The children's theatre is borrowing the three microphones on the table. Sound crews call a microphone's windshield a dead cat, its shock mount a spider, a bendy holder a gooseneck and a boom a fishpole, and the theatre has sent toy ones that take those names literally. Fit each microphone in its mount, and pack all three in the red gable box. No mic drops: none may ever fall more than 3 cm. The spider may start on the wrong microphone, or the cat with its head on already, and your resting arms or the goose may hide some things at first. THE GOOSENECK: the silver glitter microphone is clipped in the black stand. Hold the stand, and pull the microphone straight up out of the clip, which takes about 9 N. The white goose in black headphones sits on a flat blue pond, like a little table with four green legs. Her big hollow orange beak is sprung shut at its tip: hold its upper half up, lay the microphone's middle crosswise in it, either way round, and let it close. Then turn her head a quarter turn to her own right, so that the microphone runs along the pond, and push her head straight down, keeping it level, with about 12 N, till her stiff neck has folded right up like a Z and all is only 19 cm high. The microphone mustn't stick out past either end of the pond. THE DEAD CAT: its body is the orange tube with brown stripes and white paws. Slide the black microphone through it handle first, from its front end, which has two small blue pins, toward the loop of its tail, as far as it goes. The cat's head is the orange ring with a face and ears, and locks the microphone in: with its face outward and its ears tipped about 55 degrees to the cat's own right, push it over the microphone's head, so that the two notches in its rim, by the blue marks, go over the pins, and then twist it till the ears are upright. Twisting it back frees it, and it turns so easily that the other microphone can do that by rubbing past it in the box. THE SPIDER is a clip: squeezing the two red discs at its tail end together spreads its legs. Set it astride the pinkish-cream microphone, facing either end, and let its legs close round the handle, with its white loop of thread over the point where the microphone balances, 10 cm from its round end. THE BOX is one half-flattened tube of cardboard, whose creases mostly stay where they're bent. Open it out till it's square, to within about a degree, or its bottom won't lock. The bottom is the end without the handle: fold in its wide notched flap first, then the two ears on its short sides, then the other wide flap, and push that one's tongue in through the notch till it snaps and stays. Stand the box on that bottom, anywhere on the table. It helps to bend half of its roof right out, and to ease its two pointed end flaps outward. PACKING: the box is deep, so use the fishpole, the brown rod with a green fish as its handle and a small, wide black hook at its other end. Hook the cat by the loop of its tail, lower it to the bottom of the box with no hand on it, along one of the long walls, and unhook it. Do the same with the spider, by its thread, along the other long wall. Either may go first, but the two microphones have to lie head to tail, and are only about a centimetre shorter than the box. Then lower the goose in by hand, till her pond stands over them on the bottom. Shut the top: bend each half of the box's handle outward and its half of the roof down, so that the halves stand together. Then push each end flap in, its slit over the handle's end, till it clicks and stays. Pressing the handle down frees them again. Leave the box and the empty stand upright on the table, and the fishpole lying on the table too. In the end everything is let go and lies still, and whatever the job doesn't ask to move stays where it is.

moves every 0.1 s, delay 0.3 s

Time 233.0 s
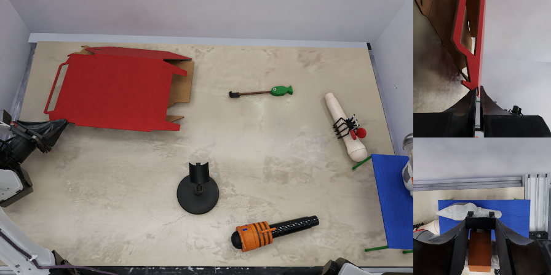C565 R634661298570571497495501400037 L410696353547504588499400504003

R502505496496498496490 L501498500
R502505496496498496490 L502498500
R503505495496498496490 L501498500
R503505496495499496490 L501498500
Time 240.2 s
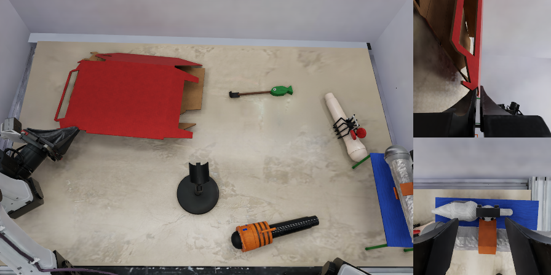C565 R631667300575566500499501400071 L419695347547502588499400503003

R473483512500501509500
R469490521501500512500
R473493518502500512500
R471497520504500513482
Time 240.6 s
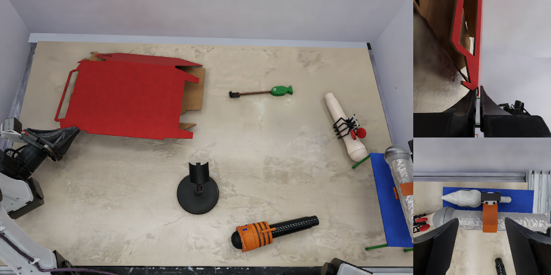C565 R624659303573569499500499400071 L420695347547502588499400503003

R470499523504500513482
R466500531505499514486
R472500524504499511500
R473502523504500512500 L499502500499500499514
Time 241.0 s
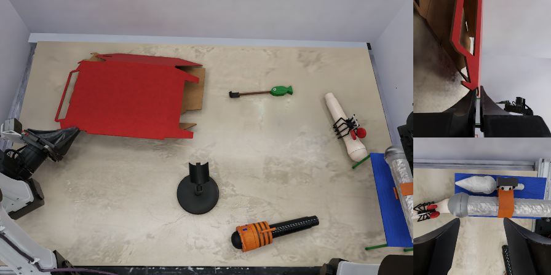C565 R618659311567574500501499400060 L420695347547502588499400503003

R472501523505500512500 L498503500499500499514
R468501531506499514500 L497504501498500500513
R473501524505499512500 L497504501
R473503524504499512500 L498504501
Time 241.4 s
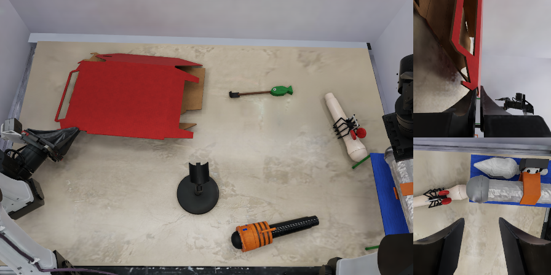C565 R612661320560580503503502400053 L420695347547502588499400503009

R474503526505499512500 L498503501
R470503534507499513500 L498502501
R473502529506499511500 L498502501
R473503531507499511500 L498501501
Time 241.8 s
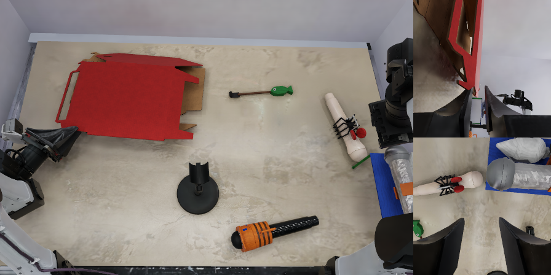C565 R606664329553585507504505400053 L420695347547503588498400505016

R473502534508499511500 L498501502
R471503540510498513500 L498501502
R474502535509498511500 L498501501
R473505534508498512500 L498501502
